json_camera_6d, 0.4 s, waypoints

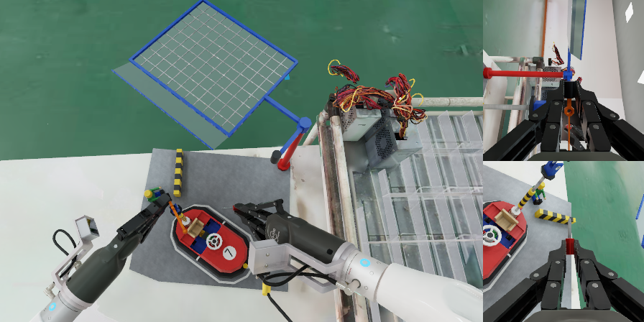R -3 104 628, -69 -25 68, 6 -96 -28, 9. L -169 86 642, 63 -72 29, 1 -36 -93, 12. Camera 918, 4 -34 -94
{"right": {"position": [-0.003, 0.104, 0.628], "rotation": [-0.722, 0.150, -0.676, 0.065, -0.957, -0.282], "gripper": 0.009}, "left": {"position": [-0.169, 0.086, 0.642], "rotation": [-0.779, -0.589, 0.215, 0.013, -0.358, -0.933], "gripper": 0.012}}

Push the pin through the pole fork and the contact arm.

{"right": {"position": [-0.080, 0.086, 0.647], "rotation": [-0.562, 0.588, -0.582, -0.154, -0.766, -0.624], "gripper": 0.000}, "left": {"position": [-0.168, 0.087, 0.642], "rotation": [-0.778, -0.591, 0.215, 0.013, -0.357, -0.934], "gripper": 0.000}}
